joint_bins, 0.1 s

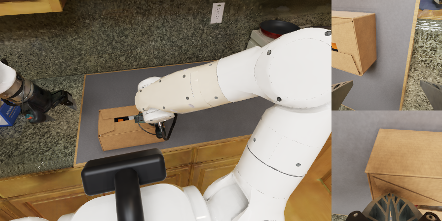R joints 73 -70 -55 -127 4 -8 42, 434 -102 164, 57 -7 -82, -2 99 -10, 0. L joints -51 -27 32 -99 -12 -53 -67, 451 209 231, 32 -31 -89, -3 94 -34, 84. Camera -118 -31 735, 71 -14 -69, -19 -98 0

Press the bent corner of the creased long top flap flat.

127 128 128 128 127 129 128 0 128 128 128 128 128 128 128 254
